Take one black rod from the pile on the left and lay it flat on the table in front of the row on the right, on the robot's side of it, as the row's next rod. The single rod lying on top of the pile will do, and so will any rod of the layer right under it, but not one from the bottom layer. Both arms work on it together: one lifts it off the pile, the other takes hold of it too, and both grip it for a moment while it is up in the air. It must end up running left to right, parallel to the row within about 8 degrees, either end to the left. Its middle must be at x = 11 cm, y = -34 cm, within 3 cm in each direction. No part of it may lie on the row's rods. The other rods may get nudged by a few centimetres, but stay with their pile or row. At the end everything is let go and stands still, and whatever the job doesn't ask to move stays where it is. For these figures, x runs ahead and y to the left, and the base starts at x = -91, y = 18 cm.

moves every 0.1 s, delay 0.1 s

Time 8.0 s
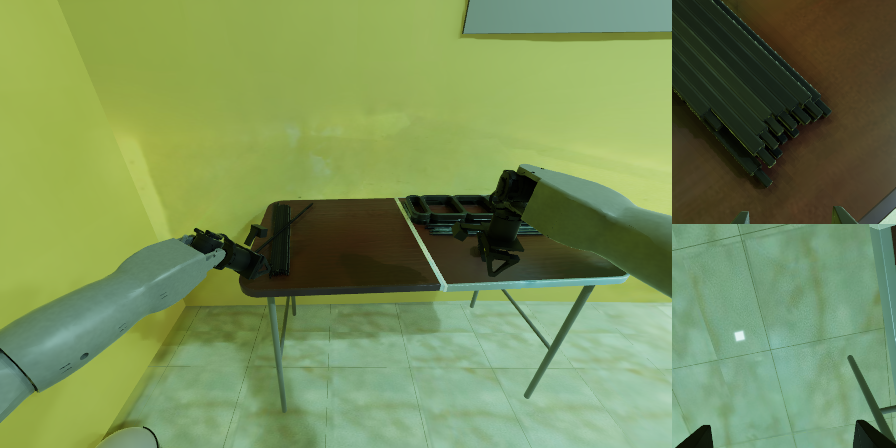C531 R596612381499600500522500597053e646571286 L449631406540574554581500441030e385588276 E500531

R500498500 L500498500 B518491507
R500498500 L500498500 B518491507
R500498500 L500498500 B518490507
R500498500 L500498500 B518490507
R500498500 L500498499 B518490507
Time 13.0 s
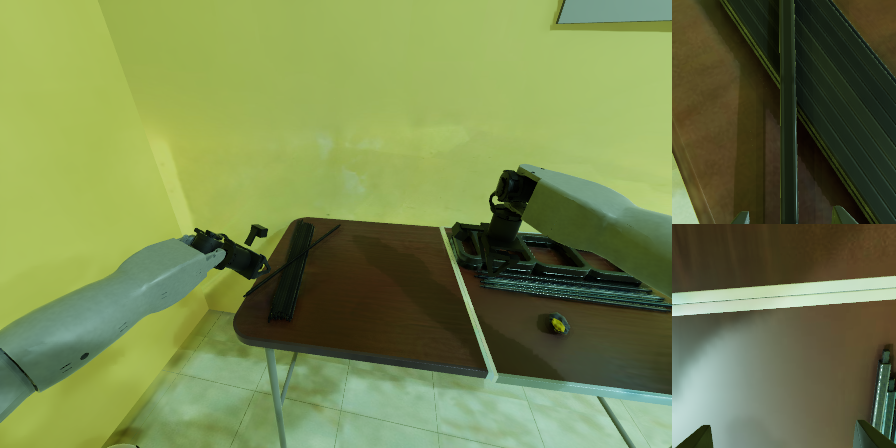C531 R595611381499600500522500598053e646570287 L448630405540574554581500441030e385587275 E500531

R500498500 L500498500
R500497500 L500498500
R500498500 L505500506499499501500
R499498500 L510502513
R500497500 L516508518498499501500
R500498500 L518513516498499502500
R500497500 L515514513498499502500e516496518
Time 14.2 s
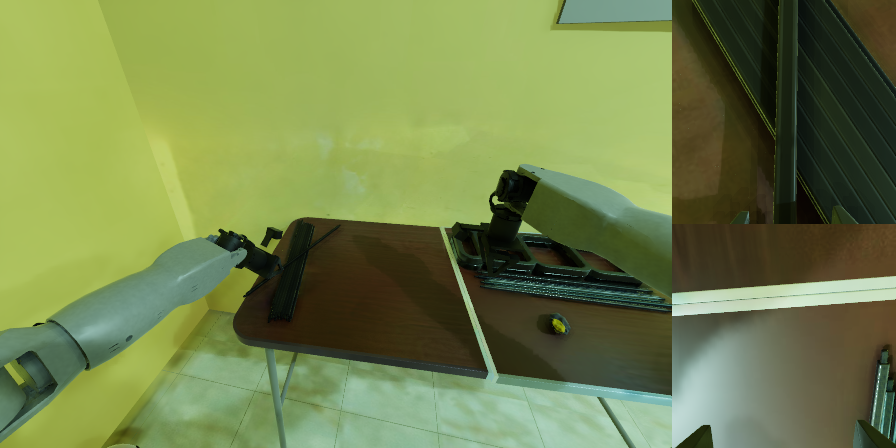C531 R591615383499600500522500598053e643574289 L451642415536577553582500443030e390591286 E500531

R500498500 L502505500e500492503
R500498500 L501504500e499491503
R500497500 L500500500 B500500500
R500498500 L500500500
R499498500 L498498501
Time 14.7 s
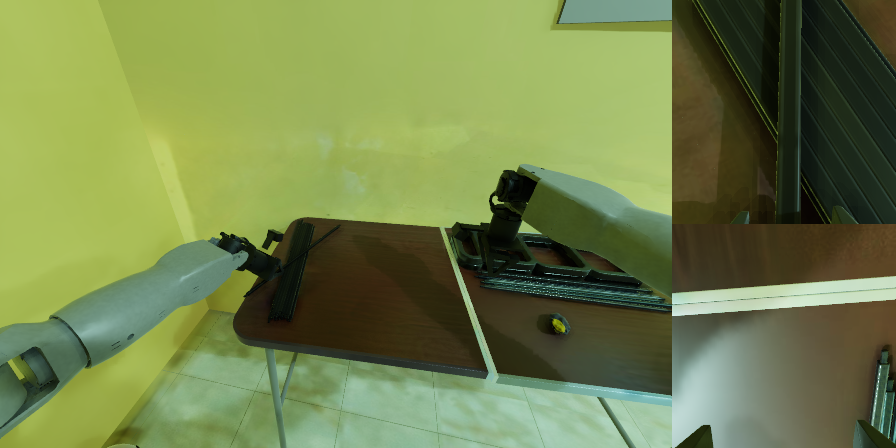C531 R591615383499600500522500598053e643574289 L451644416536577553582500443030e390590287 E500531

R500498500
R500497500
R500497500 Le500504498
R499498500 Le500504498
R499498500 L501501498
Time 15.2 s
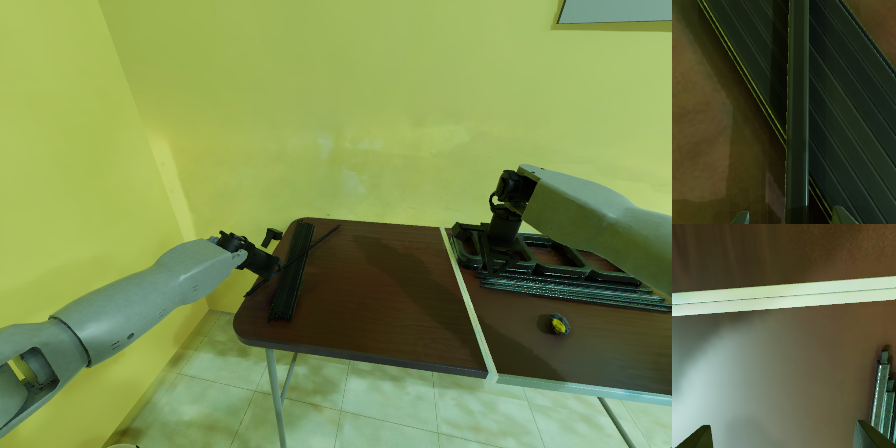C531 R591615383499600500522500598053e643574289 L451642417536576554583501444030e390590287 E500531

R500498500 L501504497
R500497500 L501503497
R500498500 L501501498
R500498500
R500498500 L499501495
R500498500 L497501493
R500498500 L497501493
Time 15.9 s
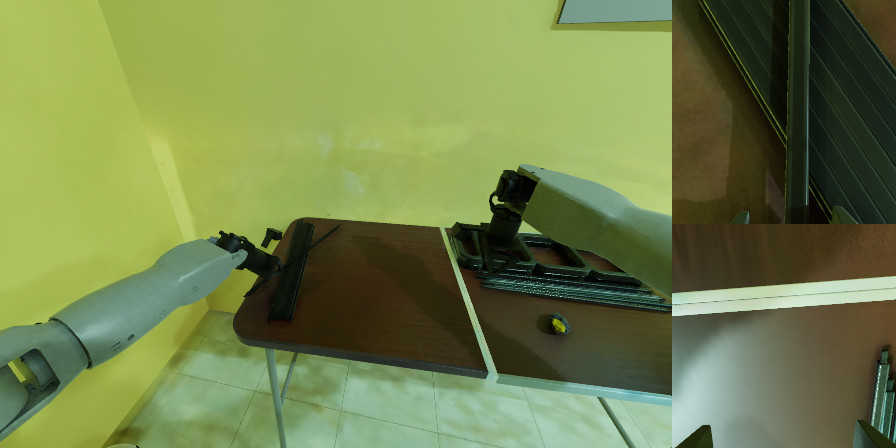C531 R591615383499600500522500598053e643574289 L451643416536576554582501443030e390591287 E500531

R500497500 L494502494
R500498500 L495502494
R500498500 L497501495e494490498
R500498500 L498502495500501500500e494489499
R500498500 L498500497
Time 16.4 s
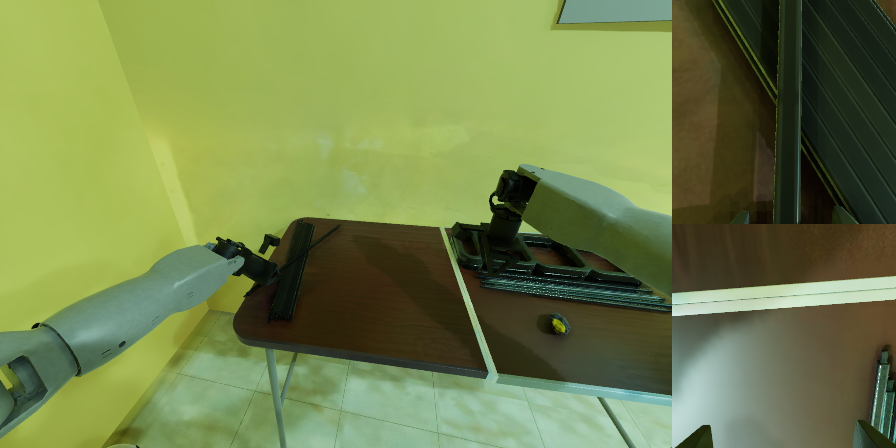C531 R591615383499600500522500598053e643574289 L449646412536577552582500443030e388590285 E500531

R500498500 L500500500500500500500
R500498500 L500500500500500500500
R500498500
R500498500
R499498500
R500497500 L500498499500500500470
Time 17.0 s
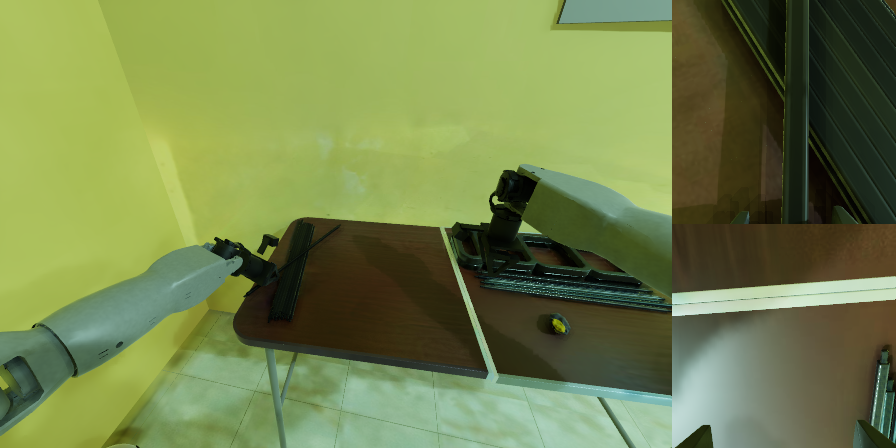C531 R591615383499600500522500598053e643574289 L448646412536577553582500443030e387590284 E500531

R500498499 L500497499500500500470
R500498500 L500493500500500500484
R499498500 L501489500500500500494
R499498500 L502475500500500500494
R500498500 L501465500500500500494e493479502
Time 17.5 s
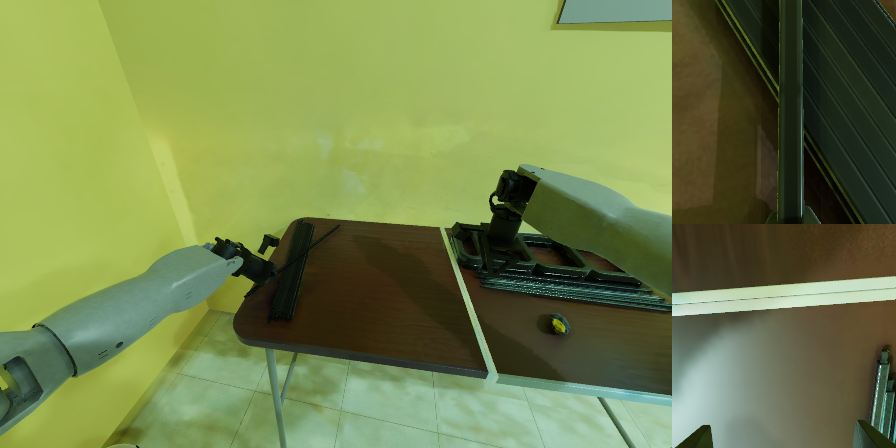C531 R591615383499600500522500598053e643574289 L449646411536578552582500443007e387589284 E500531

R500498500 L503453502e493475503
R500497500 L504445505503500500494
R500498500 L504461505
R500498500 L503483502
R500498500 L500495501
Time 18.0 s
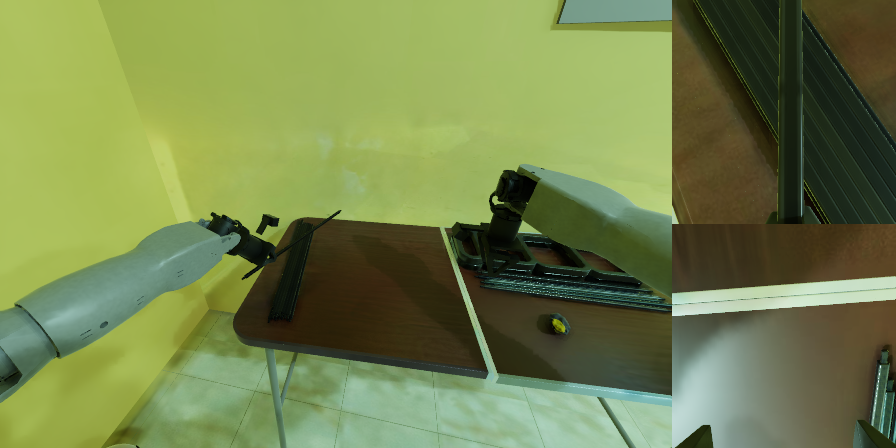C531 R591615383499600500522500598053e643574289 L450629412536577552582501443008e385582285 E500531

R500498500
R500498499 L501497500
R500498500 L501496500
R500498500 L501496500
R499498500 L501496501
R500498500 L501496501
R500497500 L500496501
R500498499 L500496500
R500498500 L500496500
L500496500
R500498500 L500496501
L501496501
L508495498500502499494
R499498499 L515495495500504499494
R499498500 L526494491500508500494
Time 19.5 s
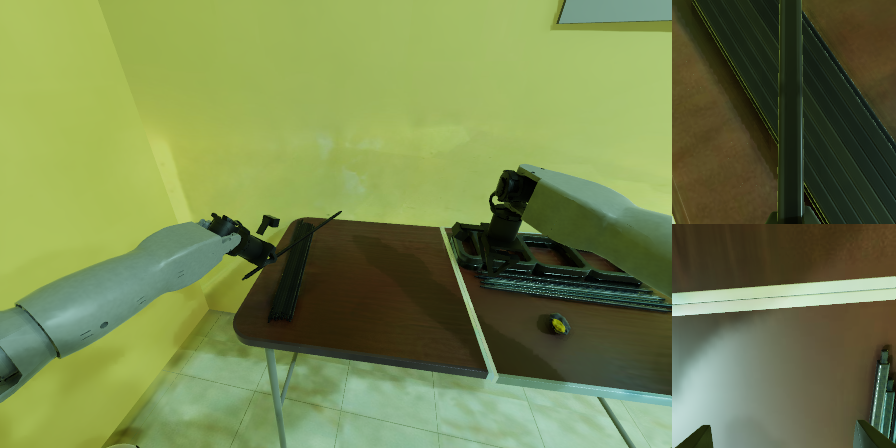C531 R591615383499600500522500598053e643573289 L451630411536578551582500442008e385582286 E500531

R500498500e503482501 L535494488500510500494
R500498500e504479501 L537491489501510500494e505486509
R501492501 L538490489501510500494e505484510
R502485505 L537486491502510499494
R501491502 L538485492502511499494
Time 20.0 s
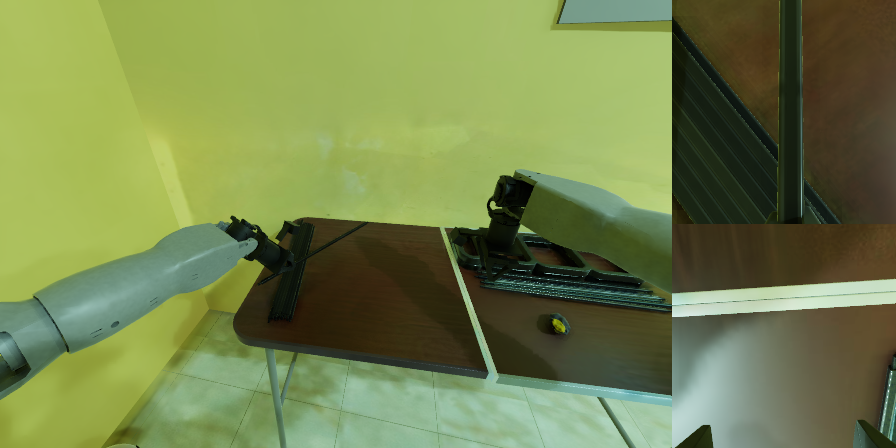C531 R591616383500600499521500598053e643569289 L467630405544579544572499430008e386579288 E500531

R500497500e502484501 L525491494501507500493
R501500498e503482500 L525494493501507500493
R503494499 L531496490501509500493e508489510
R503487502 L536494489501510500493e510487512
R501492501 L527489493501507500493
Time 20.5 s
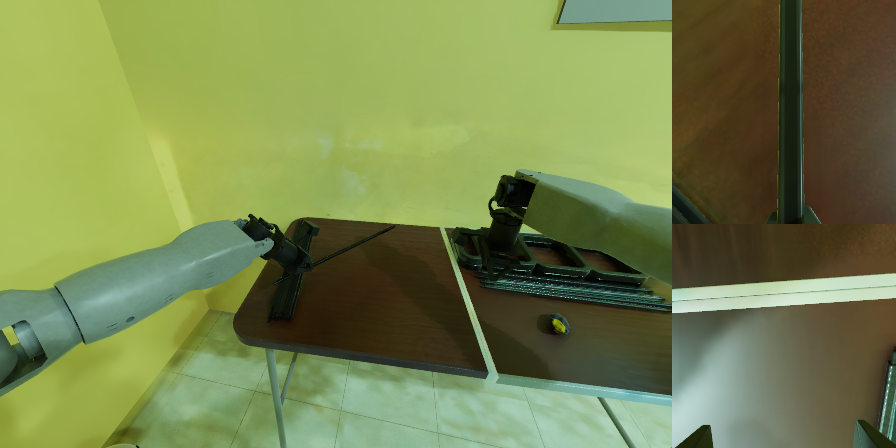C531 R592616383500600500522500598053e645565288 L480630401549578538561499421008e390577292 E500531

R502497497e503486498 L530487494501508499493
R504499494e505485496 L532491492501509499493
R506493494500499500500 L536495489501510500493
R504488500 L526496492501507500493
R504493497 L526495493501507500493
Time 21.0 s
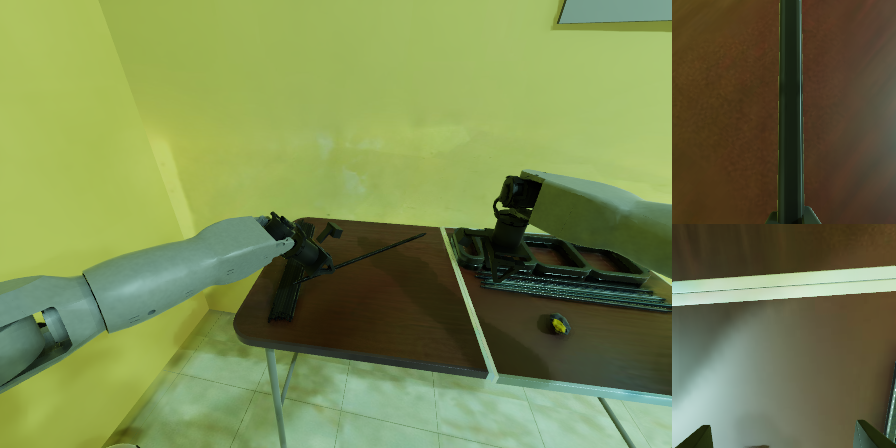C531 R594616381500600499522501598053e647562287 L495628396555578530549499413008e395575297 E500531

R505497493 L530494491501509499493
R507498491 L536493490501511500493
R506498494 L527494493501507500493
R506498493 L527493494501507500493
R507498492e507492492 L530494492501509499493
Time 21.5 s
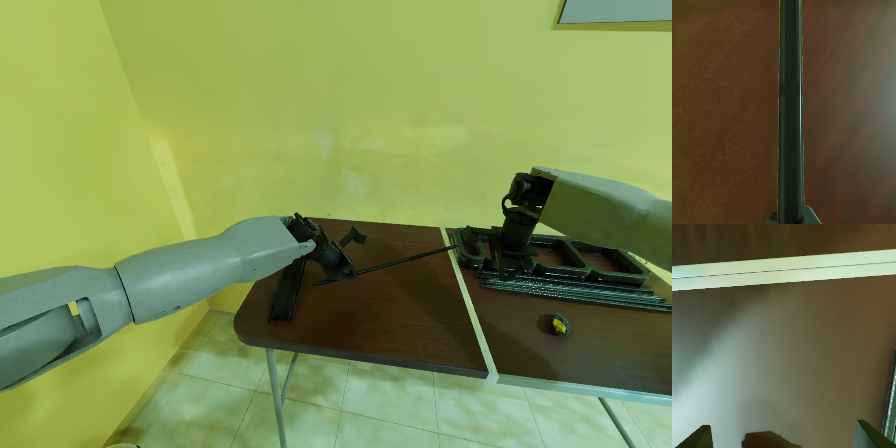C531 R596615378499600500522500598053e649561284 L510628391559578522537499407008e402574302 E500531

R509498490e508492490 L535495490501510500493
R507496494 L526495493501507500493
R506493495 L527494493501507500493
R506495493 L530494492501509499493
R508497490 L535495491501510500493e524504511
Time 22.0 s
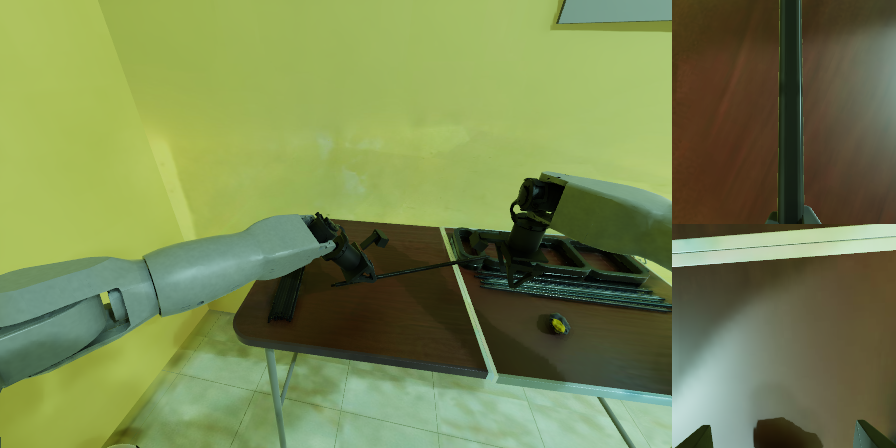C531 R600616375500600499522501598053e652560280 L522627387562577514524499403008e409574306 E500531

R506497494 L526495492500507500493e518505507
R506498494 L528497491500507499493
R506499493 L530502489499509500493
R506499492 L535501490500510500493
R506499495 L527497492501507500493
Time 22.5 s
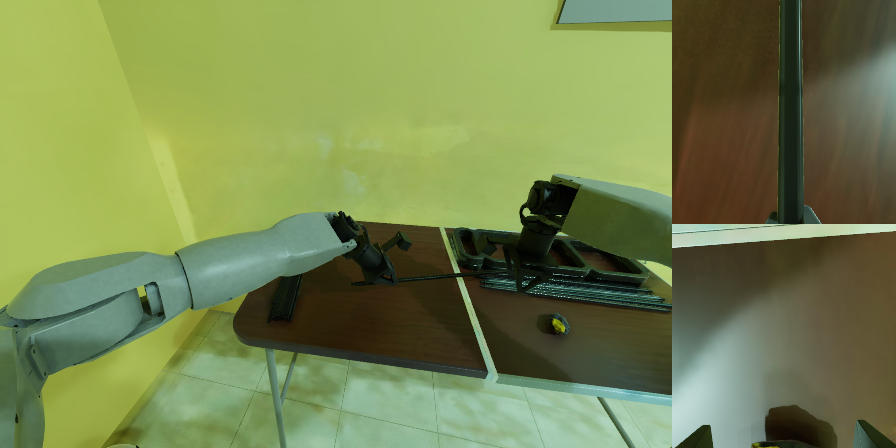C531 R603616371500600500521500598053e654560277 L536627383563577505510499400008e418575311 E500531

R505500495 L528493492501507500493e521504506
R504501494 L530494493501509500493e526505507
R505502493 L535498492500509500493
R504501496 L527502490499507500493
R502504497 L526500490500507500493
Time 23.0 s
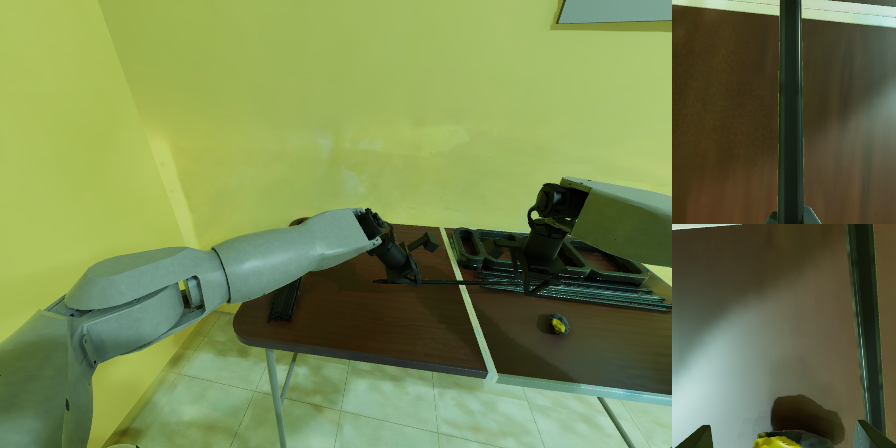C531 R605616369500600500522500598053e656560274 L551626379563577497496500400008e430576315 E500531

R501505498 L525497493500507499493
R501506497 L524498496500506500493e524503504
R501506497 L522496495501506500493e522504503
R500503498 L517496495500505499493
R499505498 L513500495499504500493
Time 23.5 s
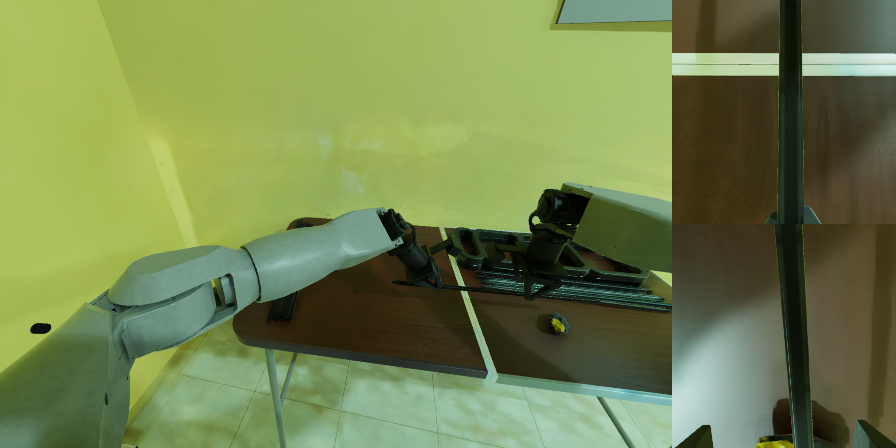C531 R606619368500600500522500598053e657561273 L562625376563577490485500401008e440577317 E500531

R499508499 L510501498
R499509498 L509499499500502500493
R499508498 L508498498500503500493
R499504499 L506498498
R499504500 L503498499
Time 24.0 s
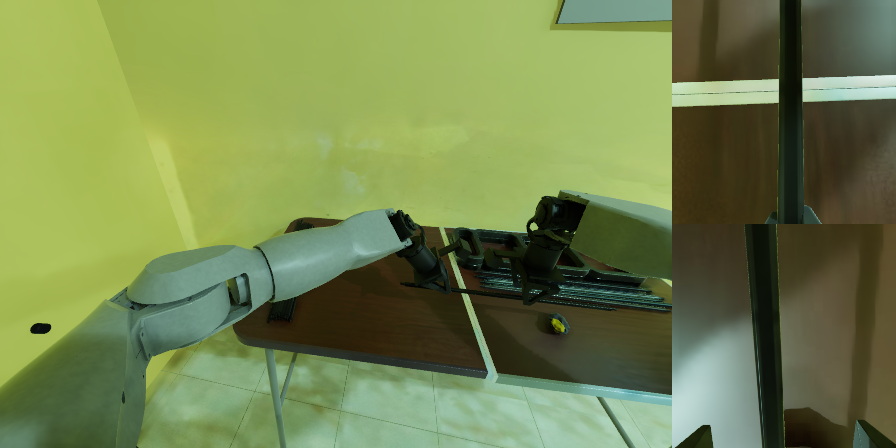C531 R606623368500600501522499598053e657563273 L566626375563577487481499402008e444577318 E500531

R499505500
R499506499 Le501504499
R500504499 Le501504499
hold
L500502499
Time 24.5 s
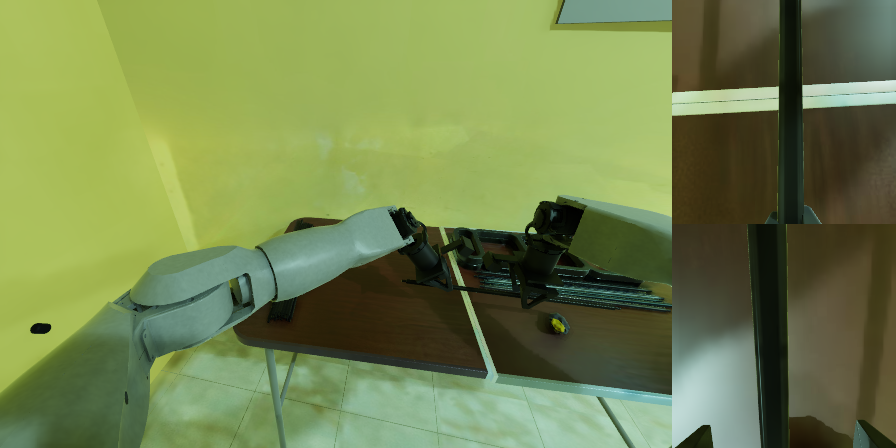C531 R606625368500600500522500598053e657563272 L567625375563577487480500402008e445578318 E500531

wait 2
L501497499
L501497499
L501497499
L501497499
R500498500 L501497499
L501497499
R500498500 L500497500
R500498500 L500498500
R500498500 L500498500
R500497498500498500460 L500498500
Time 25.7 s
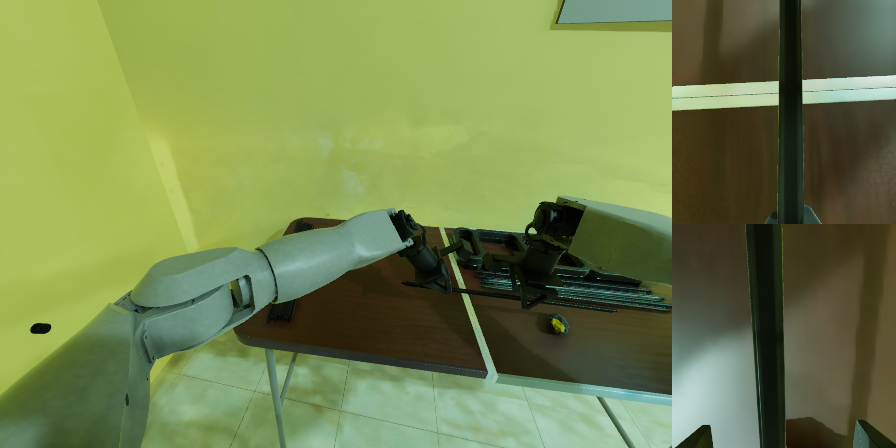C531 R606625368500600500521500598053e657564272 L566626375562577487480500402008e445578317 E500531

R499496497500497500460 L500497501
R500497498500498500461 L500498500
R500497499500499500481 L500498500
R500497499500500500494 L500498500
R500497500500500500494 L500498500
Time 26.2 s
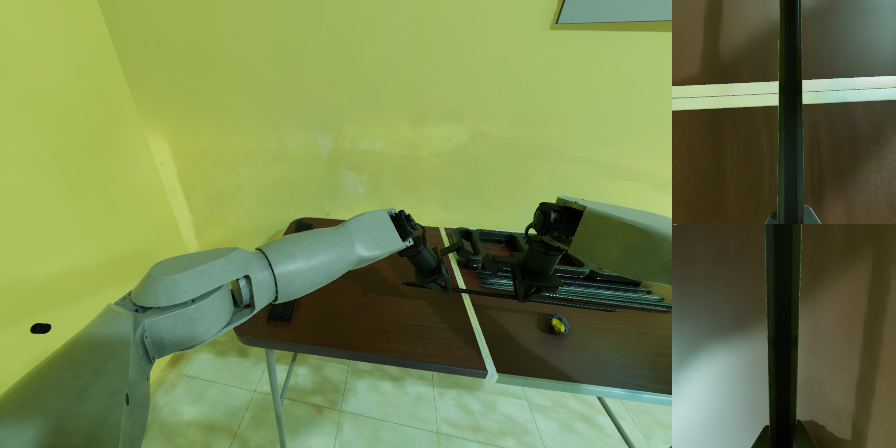C531 R606626367500600500519500598007e657564272 L566626375562577487480499402008e445578317 E500531

R500497500500500500494 L500498500
R500497500 L500498500
R500497500 L500498500
R500497500 L500498500
R500497500 L499498500
R500497500 L499498499
R500498500 L500498499
R500498500 L500498500
R500498500 L499498500
R500498500 L499498500
R500498500 L499498500
R500498500 L500498500500500500524
R500498500 L499498500500500500524
R500498500 L499498500501500500519
R500498500
R500498500
R500498500
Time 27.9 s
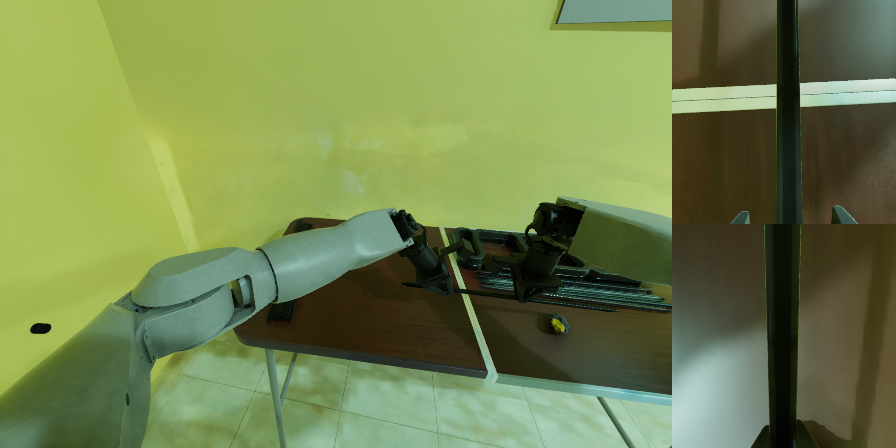C531 R606626367500600500519500598007e657564272 L567626375563577487480499402030e445578317 E500531

R500498500
R506498499 L498495501
R512498497 L496490501
R525498497 L493485502
R535498497 L490480503
R529498498 L491482503
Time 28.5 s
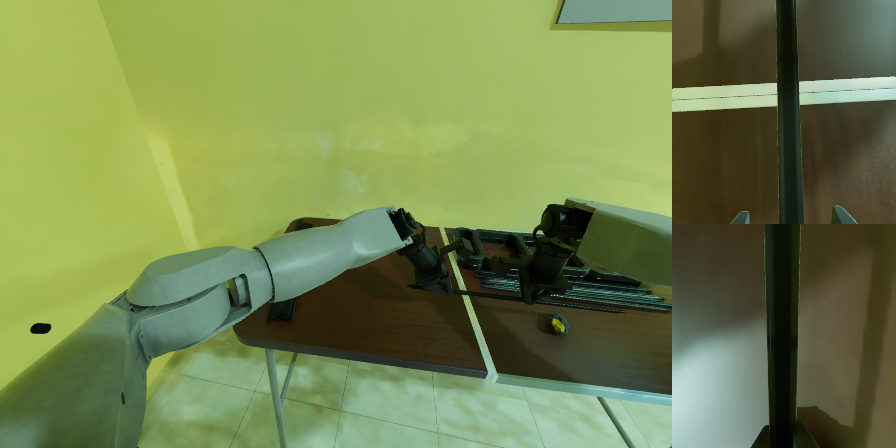C531 R611626366499600500518500598008e659563270 L565624375563577487480500402030e444578317 E500531

R530499499 L490484502
R533499501 L487486500
R529499502 L488488499
R530499503e503504494 L486488501
R535500504e502504494 L485487501
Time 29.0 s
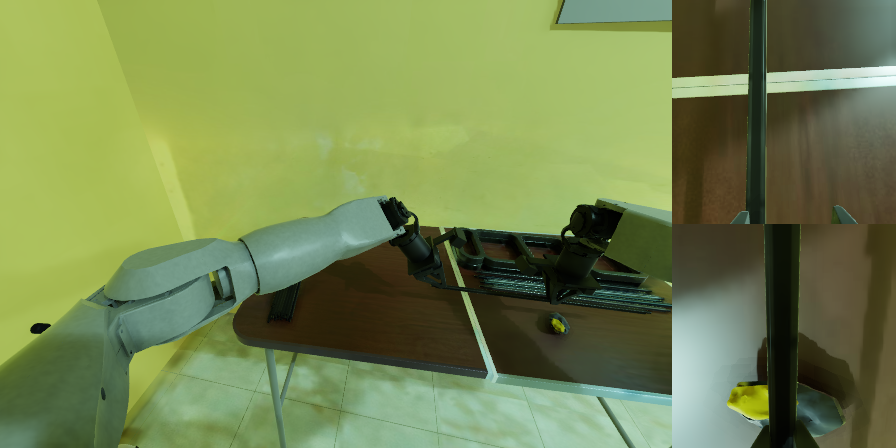C531 R625626367499600500518500598008e661563265 L560618375563577487480500402030e439574317 E500531

R531504502 L487488501
R532507501 L485489501
R533502506 L483490500
R529499507 L485491500
R528500508 L484491501
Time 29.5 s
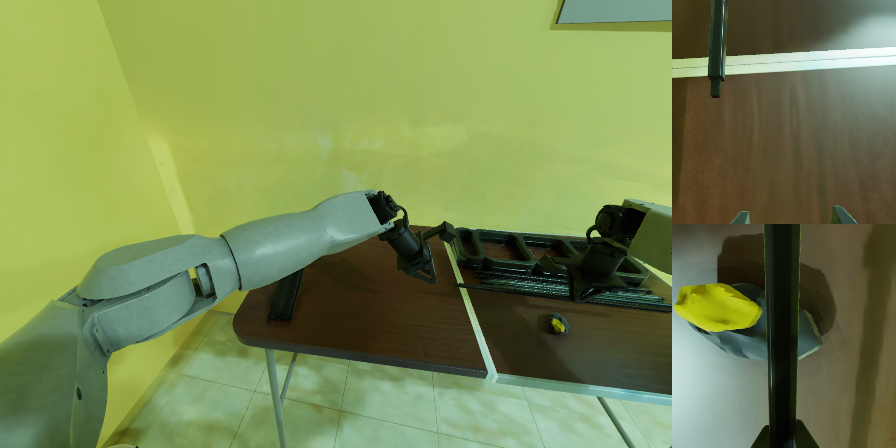C531 R642628369499600499519501598008e662565263 L554614375563577487480500402030e433572316 E500531

R532501509500501499493 L483491500e487500496
R528502508 L486492499e489501496
R527503509 L485496501
R529505511 L483500499
R524505510 L485499499
